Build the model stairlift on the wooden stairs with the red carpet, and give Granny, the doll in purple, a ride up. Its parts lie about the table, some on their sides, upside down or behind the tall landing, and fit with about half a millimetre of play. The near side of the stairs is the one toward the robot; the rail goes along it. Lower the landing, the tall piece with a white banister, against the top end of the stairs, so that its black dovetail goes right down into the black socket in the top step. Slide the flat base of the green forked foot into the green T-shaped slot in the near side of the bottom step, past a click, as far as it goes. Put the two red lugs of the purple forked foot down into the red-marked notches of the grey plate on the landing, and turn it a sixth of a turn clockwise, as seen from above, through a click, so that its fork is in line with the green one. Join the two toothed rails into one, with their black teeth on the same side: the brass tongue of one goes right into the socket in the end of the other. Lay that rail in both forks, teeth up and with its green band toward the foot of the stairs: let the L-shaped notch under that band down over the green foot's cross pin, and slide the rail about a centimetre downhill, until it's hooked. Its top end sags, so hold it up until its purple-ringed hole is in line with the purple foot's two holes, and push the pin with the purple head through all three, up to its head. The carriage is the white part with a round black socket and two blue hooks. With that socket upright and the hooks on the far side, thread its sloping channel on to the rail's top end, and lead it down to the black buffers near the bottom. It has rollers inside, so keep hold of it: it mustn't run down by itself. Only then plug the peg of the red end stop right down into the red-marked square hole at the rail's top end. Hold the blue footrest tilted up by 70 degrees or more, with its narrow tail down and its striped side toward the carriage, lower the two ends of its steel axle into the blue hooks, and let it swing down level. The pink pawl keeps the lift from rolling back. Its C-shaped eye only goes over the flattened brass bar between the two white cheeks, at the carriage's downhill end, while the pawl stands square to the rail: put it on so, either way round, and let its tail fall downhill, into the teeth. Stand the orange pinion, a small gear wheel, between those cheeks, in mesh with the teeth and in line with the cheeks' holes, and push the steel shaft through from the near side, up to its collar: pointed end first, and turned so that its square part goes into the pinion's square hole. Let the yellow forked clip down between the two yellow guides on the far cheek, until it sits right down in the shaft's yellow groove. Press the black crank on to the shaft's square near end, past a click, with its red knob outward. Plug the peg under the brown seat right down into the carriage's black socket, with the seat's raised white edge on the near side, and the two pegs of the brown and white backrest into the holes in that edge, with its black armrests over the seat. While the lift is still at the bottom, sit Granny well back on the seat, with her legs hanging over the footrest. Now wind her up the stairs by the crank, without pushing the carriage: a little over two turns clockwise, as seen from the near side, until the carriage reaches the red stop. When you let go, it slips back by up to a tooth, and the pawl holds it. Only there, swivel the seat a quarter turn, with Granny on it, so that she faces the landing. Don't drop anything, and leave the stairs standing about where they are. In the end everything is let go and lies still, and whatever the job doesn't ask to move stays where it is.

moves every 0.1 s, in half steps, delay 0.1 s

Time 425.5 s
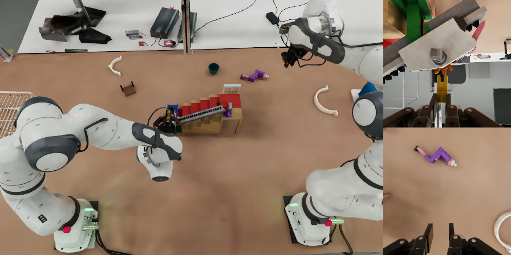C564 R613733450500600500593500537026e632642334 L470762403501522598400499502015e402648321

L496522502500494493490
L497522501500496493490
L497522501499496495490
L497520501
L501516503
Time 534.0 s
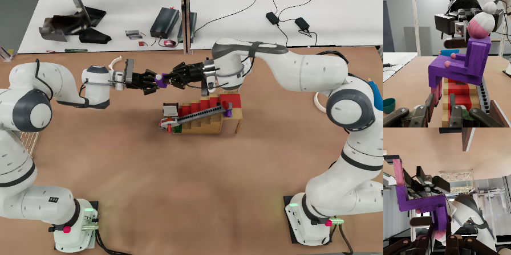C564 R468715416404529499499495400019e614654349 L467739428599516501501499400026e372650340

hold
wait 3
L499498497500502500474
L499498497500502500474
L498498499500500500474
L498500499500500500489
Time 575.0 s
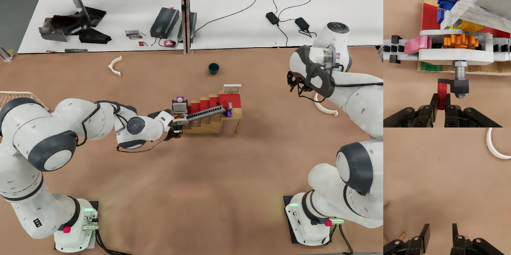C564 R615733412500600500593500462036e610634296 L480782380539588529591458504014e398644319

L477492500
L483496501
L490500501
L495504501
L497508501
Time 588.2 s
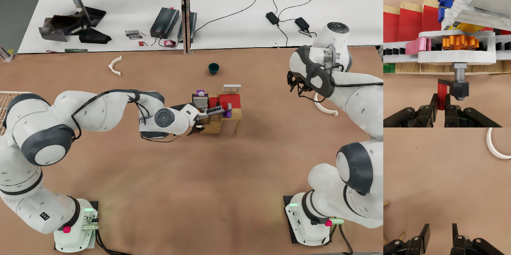C564 R615733412500600500593500462036e610634296 L503770381534590529594465501014e397646323

L463502508498490499490
L463496508498490496490
L478492505497492493490
L492490502496494491490
L496494502495494492490
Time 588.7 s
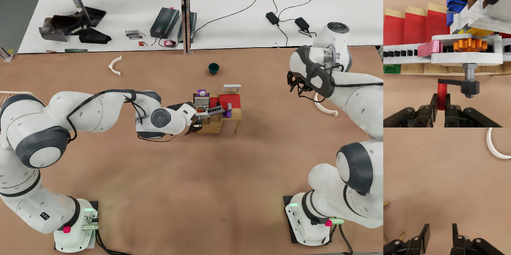C564 R615733412500600500593500462036e610634296 L501767381535589530593463501014e395644322

L498496503497494493490
L498498503496494495490
L498498503496494495490
L498498503496494495490
L498498503496494495490
L498498503496494495490
L498498503496494495490
L490480505497494493490
L480462506497494493490
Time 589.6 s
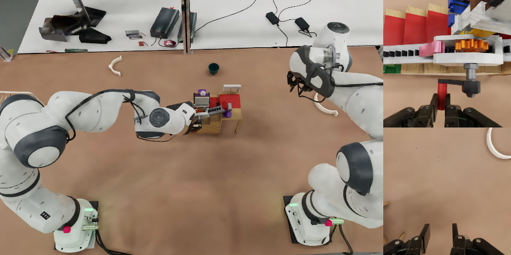C564 R615733412500600500593500462036e610634296 L501767381535589530593463501014e394644321

L480454506497496493490
L481452507499496495490
L487454506499496495490
L493454508499496495490
L498450508499496495490
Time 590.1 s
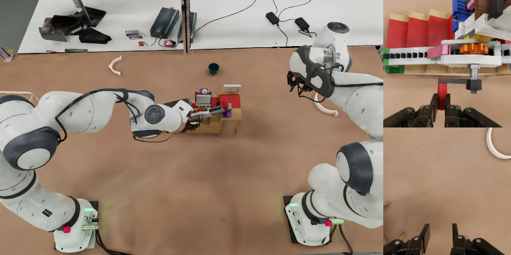C564 R615733412500600500593500462036e610634296 L499761381537588529592461501014e390641319

L502446508499496495490
L510434506
L516424508
L533412508
L546404509
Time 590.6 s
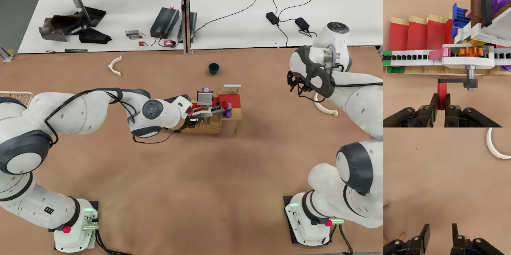C564 R615733412500600500593500462036e610634296 L499753381537589528592461502014e388639316

L562406510501498494490
L575408511500498493490
L589418512501498491490
L601424510499498490490
L615438507497498489490
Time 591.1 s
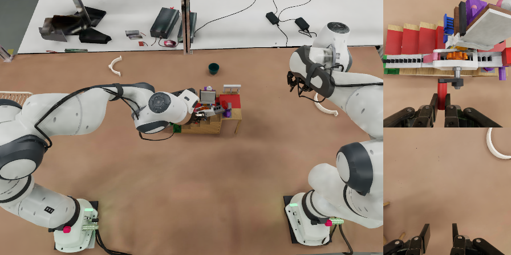C564 R615733412500600500593500462036e610634296 L504744381535589529593463502014e388638314

L627450502498498487490
L634466502497498486490
L638480500497498486490
L638496500495498485490
L637508499495498485490
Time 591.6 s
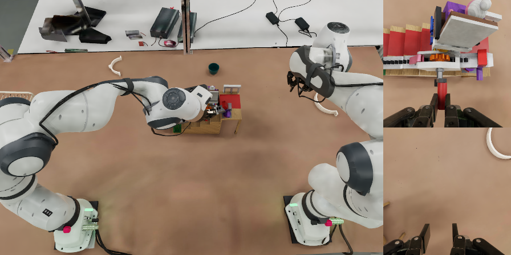C564 R615733412500600500593500462036e610634296 L516738381534589530593464501014e392641317

L628518498495498485490
L617528496495498485490
L602536494494498487490
L591542492493498489490
L578546491492498490490
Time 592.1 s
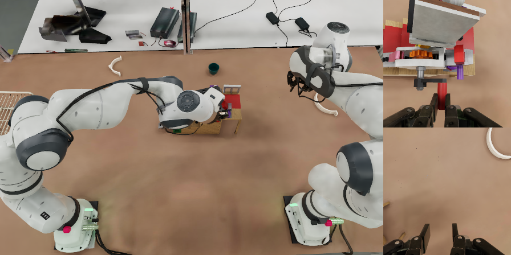C564 R615733412500600500593500462036e610634296 L527740380536588530593462500014e399646322

L569548490492498490490
L560552490491496492490
L551556489491496492490
L544560489491494492490
L535564489491494495490
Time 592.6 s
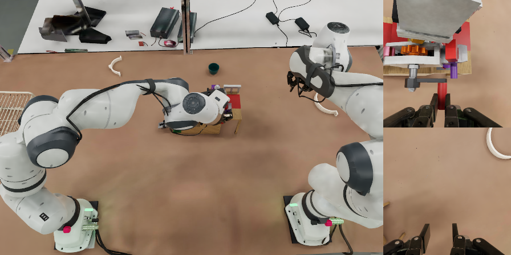C564 R615733412500600500593500462036e610634296 L532744380537588530592462499014e403649324

L525566489490494497490
L515566490491492499490
L510564492491492499490
L504566493491492499490
L497566493490490501490
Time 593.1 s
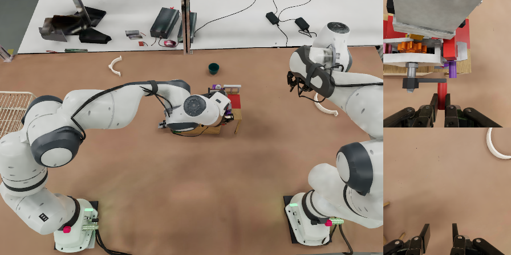C564 R615733412500600500593500462036e610634296 L533746380538588530592461499014e404651325

L497566493490490501490
L496560495492490502490
L494554499493490500490
L494552499493490500490
L492552498493490500490
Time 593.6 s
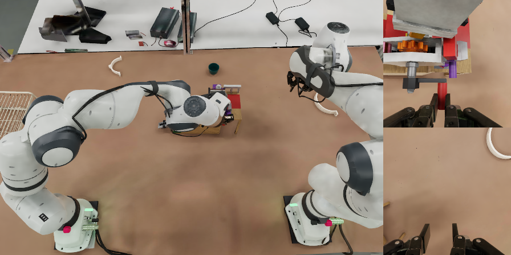C564 R615733412500600500593500462036e610634296 L534747380538588530592460499014e404651325

L492552498493492500490
L492552498493492500490
L492552498492492502490
L492552498492492502490
L492550498492490502490
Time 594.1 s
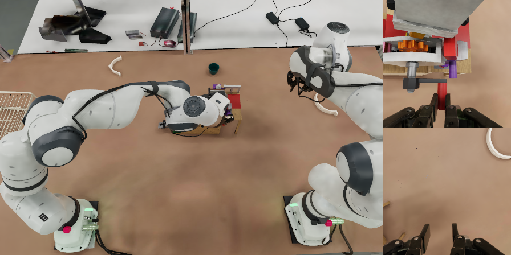C564 R615733412500600500593500462036e610634296 L534747380539587530592460499014e404651325

L492550498492490502490
L496514500493492500490
L496476502494492499490
L496478502494492499490
L497480501494492499490
L513504494492494498490
L528526484489496495490
L529536483489496495490
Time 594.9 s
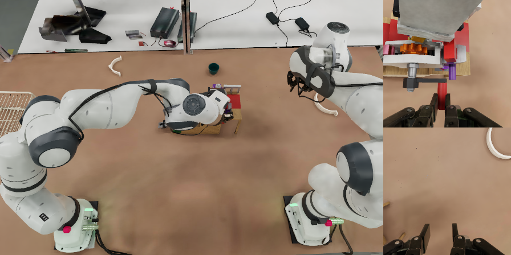C564 R615733412500600500593500462036e610634296 L533744381538587531592461499014e403650324

L529540483489496495490
L527542486489496495490
L526544488490496497490
L523548488490494497490
L521554489489494498490
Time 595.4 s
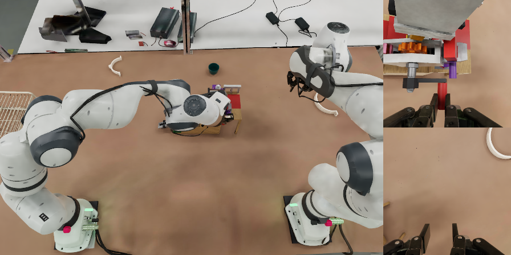C564 R615733412500600500593500462036e610634296 L533745380538588530592461499014e404650325

L516560489489494498490
L511564490490494501490
L503566490490494501490
L497568493491492504490
L492570493491492504490
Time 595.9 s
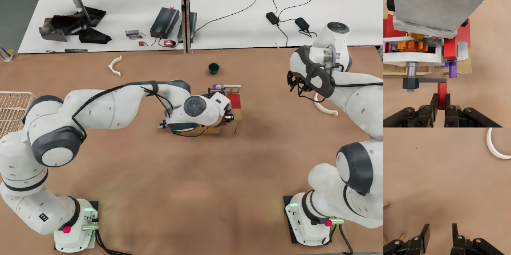C564 R615733412500600500593500462036e610634296 L534747380538588529592461499014e404651325

L487572494492492505490
L485570493491492504490
L486560496491490504490
L487548499493490503490
L487546499493490503490
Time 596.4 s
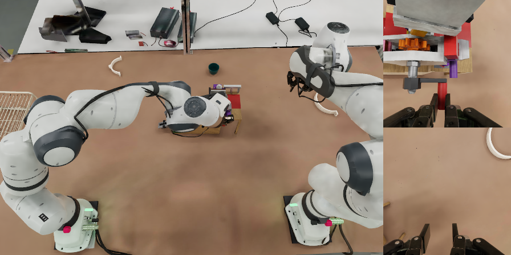C564 R615733412500600500593500462036e610634296 L534748380538588529592460499014e405652326

L487544499493490503490
L487544499493490503490
L487544499493490503490
L487544499493490503490
L487544499493490503490
L487544499493490503490
L487544499493490503490
L491528499496494502540
L496512500497498501540
L494512499497498501540
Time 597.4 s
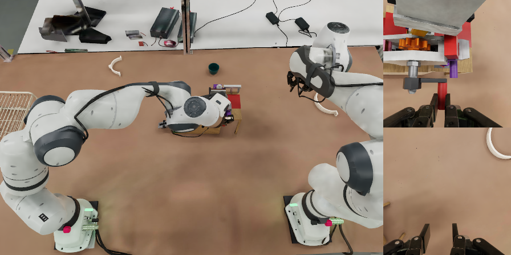C564 R615733412500600500593500462036e610634296 L533749380537588529592461499023e405652326

L500508496498498499540
L507494488499498495528
L512482479500500493515
L513470468500500493500
L513462459500500493500
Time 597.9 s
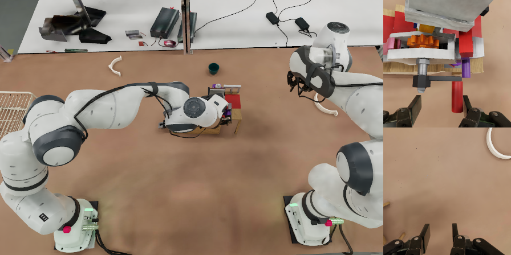C564 R615733412500600500593500462036e610634296 L530751380534589529593464500064e404650325

L512454446498498492500
L511450436498498492500
L513458447496496491500
L515470460495496490500
L518480474495496490500
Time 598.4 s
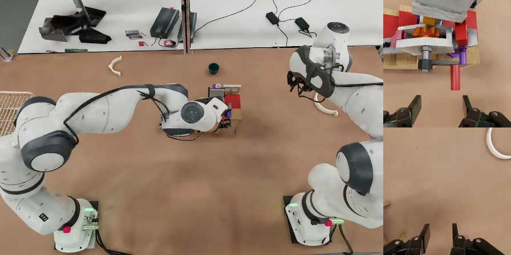C564 R615733412500600500593500462036e610634296 L528745373534589531594465497064e401647321

L524488480493496489500
L528490482493496489500
L531488484493496489500
L530488485495496490500
L524490491496498491500
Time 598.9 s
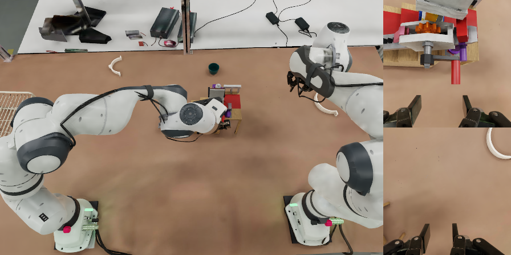C564 R615733412500600500593500462036e610634296 L528745371535589530593463500064e400646320

L518494497497500493500
L512496503
L507500504
L507502504
L506504501
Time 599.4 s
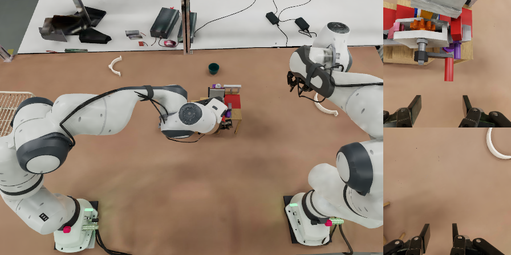C564 R615733412500600500593500462036e610634296 L530743371538588529592460501064e400646320

L507506500
L505506499
L504506500
L504504500
L503502502
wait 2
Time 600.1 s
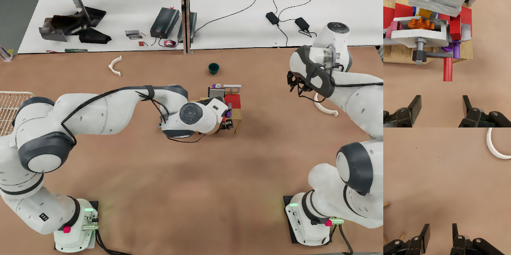C564 R615733412500600500593500462036e610634296 L531744371538588528592460501064e401646320

hold
hold
hold
L493480503502498504520
L491460506506498506520
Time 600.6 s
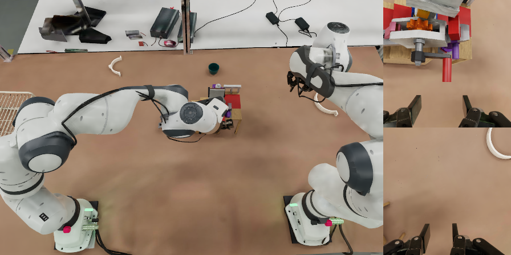C564 R615733412500600500593500462036e610634296 L531744371538588529592460500064e401646320

L484434526515496514520
L476414544526496523508
L471402560535494531500
L471396567542492535500
L473396572545492537500
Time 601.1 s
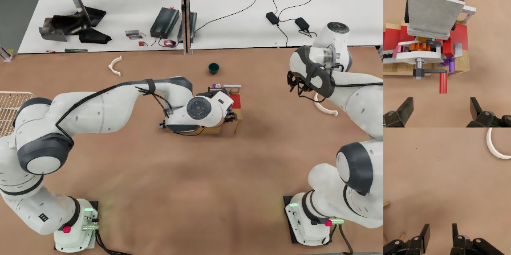C564 R615733412500600500593500462036e610634296 L529732378527588539596472497083e402646318

L474400573545492537500
L478404583544492536500
L483410590539492536500
L493446577529492525500
L500478561519494514500
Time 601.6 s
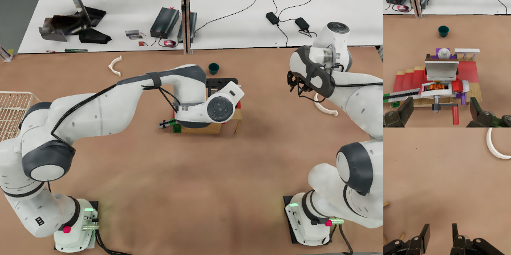C564 R615733412500600500593500462036e610634296 L525716389508581558600493496083e406647316

L505502545514496508500
L502508536510498506500
L499502532510498506500
L498496529511498505500
L499490525511498505500
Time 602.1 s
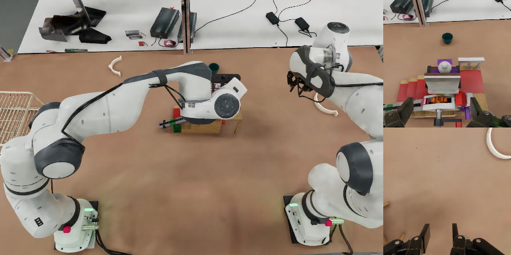C564 R615733412500600500593500462036e610634296 L525718396504580561600498497083e410651318

L499488521511498502500
L500486516511498502500
L501484514511498502500
L501484514511498502500
L502484513511498502500
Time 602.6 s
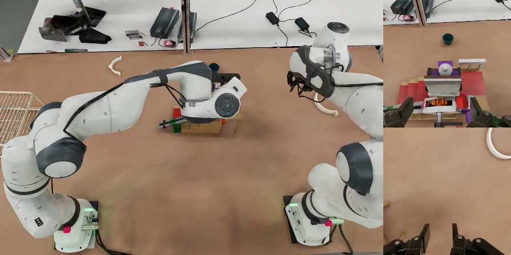C564 R615733412500600500593500462036e610634296 L525719397503579561600498497083e410651319

L501488510508498502500
L500492504
hold
hold
hold
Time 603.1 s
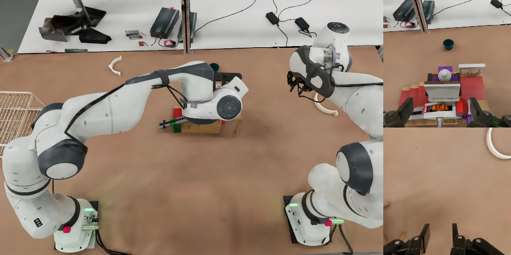C564 R615733412500600500593500462036e610634296 L525716398502577564600500497083e411652318

hold
hold
hold
hold
hold
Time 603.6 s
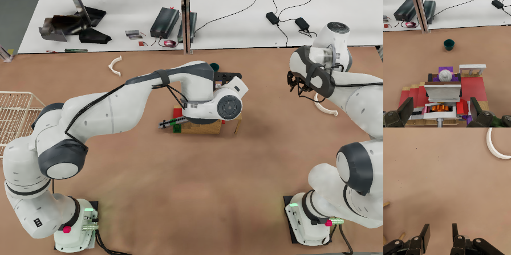C564 R615733412500600500593500462036e610634296 L525717399502577564600500498084e411652318

L499514509
L499526521501498498500
L501538529
L502542532
L507534527
L509526524
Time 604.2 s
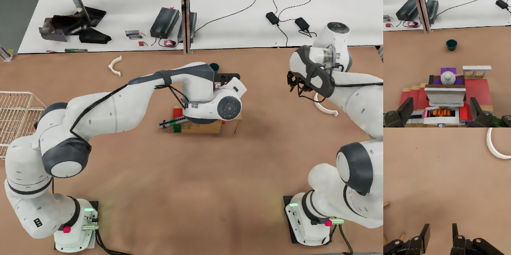C564 R615733412500600500593500462036e610634296 L524722402500576565600501500084e412654320

L510518522
L509514520
L508514517
L508514517
L507516519
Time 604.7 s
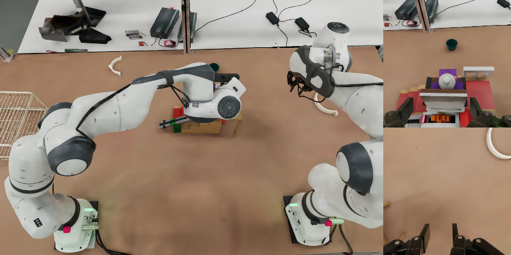C564 R615733412500600500593500462036e610634296 L524725405500576565600501500084e414655321

L507512516
L508510514
L506508513
L507504511
L506502509
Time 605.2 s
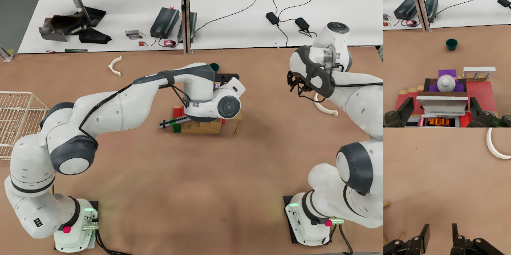C564 R615733412500600500593500462036e610634296 L524727406500576565600501500084e414656322

L506502509
L506502506
L506502506
L503502507
L501502503
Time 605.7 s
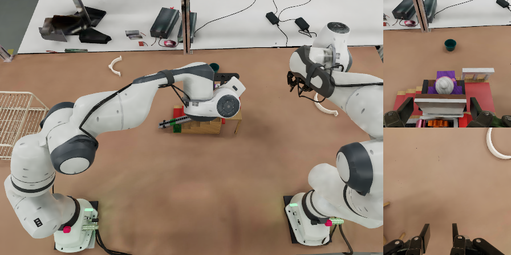C564 R615733412500600500593500462036e610634296 L525727407501576565600499499084e414657322

hold
L500502496
L500502493
L499502495
hold
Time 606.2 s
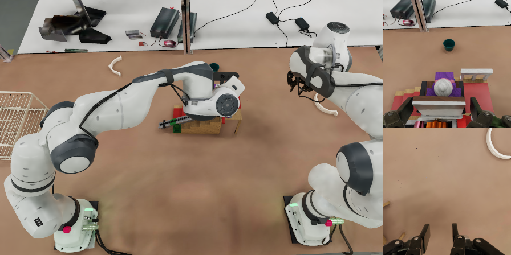C564 R615733412500600500593500462036e610634296 L526727407502576565600498499084e414657323

L496500500
L496500500
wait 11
L497498501500500500460
L497498501500500500460
L497498501500500500460
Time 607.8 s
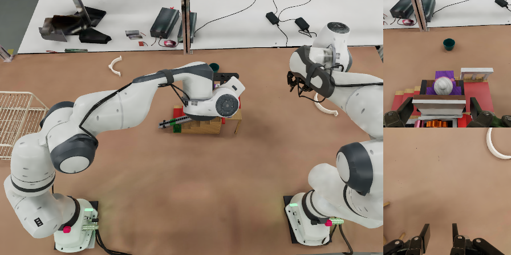C564 R615733412500600500593500462036e610634296 L525728407502576565600499499068e414657323

L497498501500500500460
L498498499500500500460
L498498499500500500460
L498498499500500500460
hold
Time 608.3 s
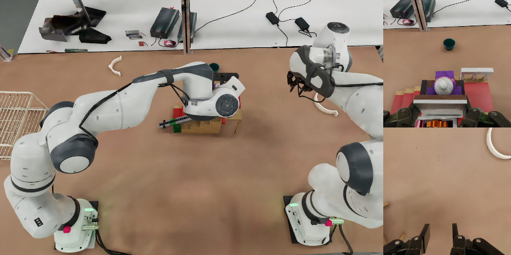C564 R615733412500600500593500462036e610634296 L525727407502576565600499499063e413656323

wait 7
L497500501500508500490
L497500501500518500490
L495500501501528498490
L491500499501534498490
L489500498501542498490
L489500498501546498490
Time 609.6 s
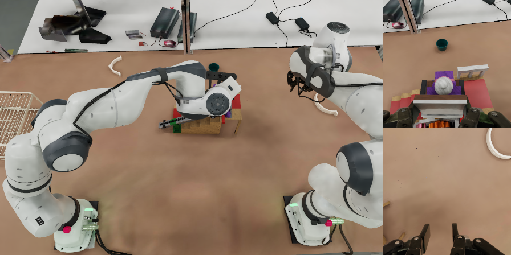C564 R615733412500600500593500462036e610634296 L525728408513576563598498482063e408653323

L489500498501550498490
L489500498501552498490
L488498500501552498490
L488498500501552498490
L490498501499552497490
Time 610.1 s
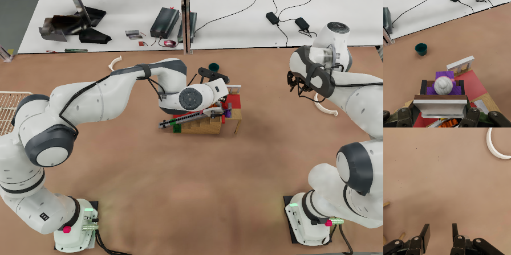C564 R615733412500600500593500462036e610634296 L524728408533575557588497453063e399648324

L490498501498552499490
L491498504497552498490
L492498505497550498490
L493498508498550496490
L497502512498550496490
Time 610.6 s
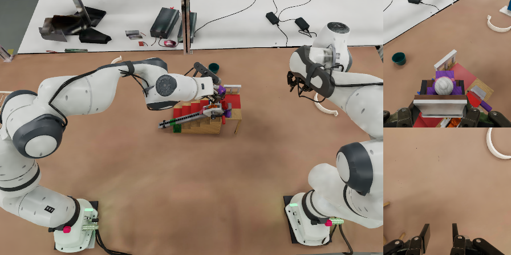C564 R615733412500600500593500462036e610634296 L522727408551575542566497425063e391647329

L500504519498550496490
L501506522496550495490
L502506524494550494490
L503506525491550495490
L505506526490552494490
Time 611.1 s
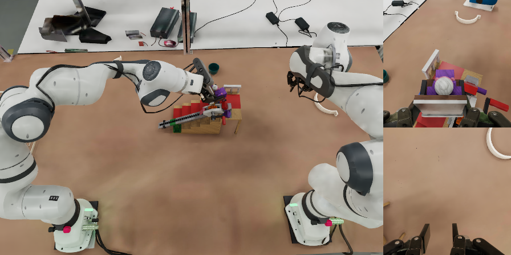C564 R615733412500600500593500462036e610634296 L520727407563574523533501406063e379653341

L507506527487552494490
L507506527487550494490
L507506527485548493490
L507506527485542493490
L506504525485538493490
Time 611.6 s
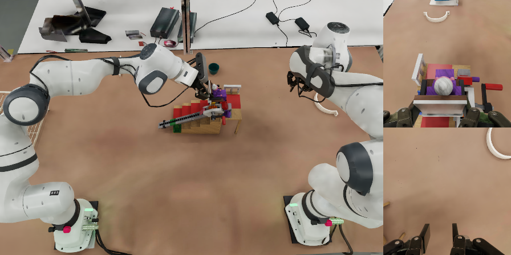C564 R615733412500600500593500462036e610634296 L520727409566575503504501400063e372664353

L506504520486524492490
L504504516487514494490
L502504515489506495490
L500502512490504497490
L501502510490502497490
